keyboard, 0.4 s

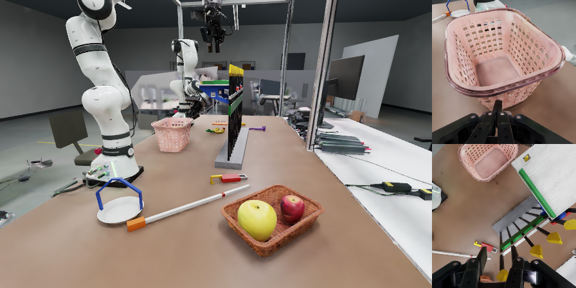R -9 -120 1049, 3 100 4, 74 -5 68, 40. L -203 311 1425, -39 65 -65, -85 0 52, 0. Camera 454, 0 32 95, 100 0 0

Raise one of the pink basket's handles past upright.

L> r19
